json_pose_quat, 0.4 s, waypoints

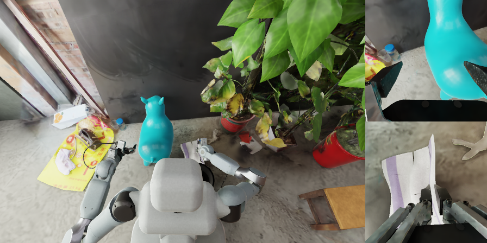R 496 -155 93, 41 8 -91, 8 -100 -5, 9. L 428 346 376, 79 -19 -58, -24 -97 -2, 101. Camera -103 -15 1605, 49 0 -87, 1 -100 1
{"right": {"position": [0.496, -0.155, 0.093], "rotation": [0.033, -0.976, -0.036, -0.212], "gripper": 0.009}, "left": {"position": [0.428, 0.346, 0.376], "rotation": [0.047, 0.881, -0.113, 0.457], "gripper": 0.101}}

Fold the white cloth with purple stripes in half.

{"right": {"position": [0.492, -0.095, 0.102], "rotation": [0.035, -0.975, -0.077, -0.205], "gripper": 0.000}}
